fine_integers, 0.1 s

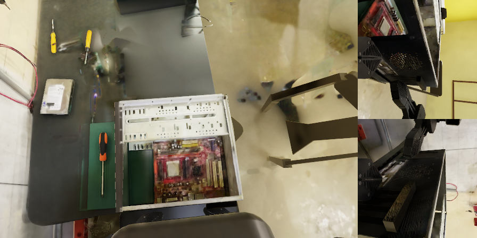R 102 -87 56, 52 82 -23, 85 -53 0, 0. L 106 62 76, 49 -84 -24, -87 -50 0, 0. Camera 151 -4 817, 31 -4 -95, -11 -99 0
10189,-8696,5574,-18241,-10053,-14400,0,10589,6193,7580,18005,-10376,14142,0

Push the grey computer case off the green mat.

10726,-8807,5581,-18236,-10056,-14421,55,11155,5900,7897,18006,-10341,14211,0
